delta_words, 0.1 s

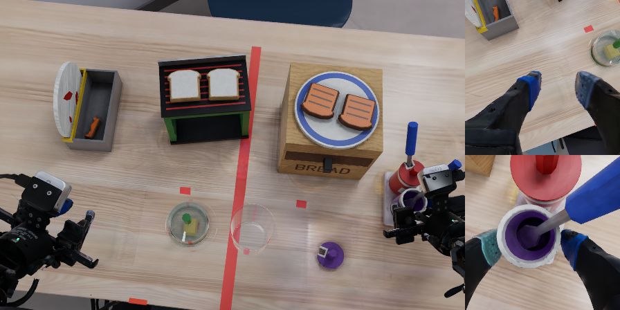R 311 846 217, -13 82 56, 98 1 22, 50. L -227 720 177, 31 73 61, 89 0 -46, 31. Camera 899, 0 94 34, 100 0 0

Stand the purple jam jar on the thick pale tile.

R down 2 near 2 tipnear 1 open 11 L right 0 open 1
